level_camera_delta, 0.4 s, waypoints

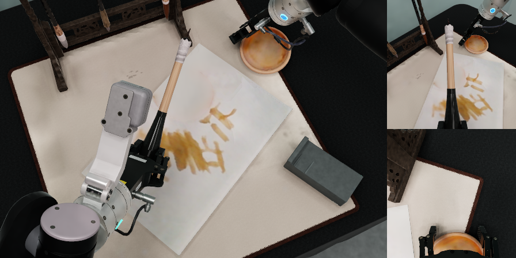R 110 791 532, -30 90 31, 76 2 65, 72. L -68 669 229, 26 70 66, 93 -1 -36, 29. Camera 812, 0 93 37, 100 0 0

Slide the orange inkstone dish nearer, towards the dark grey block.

R497506498499500501501 L500500500500500500471
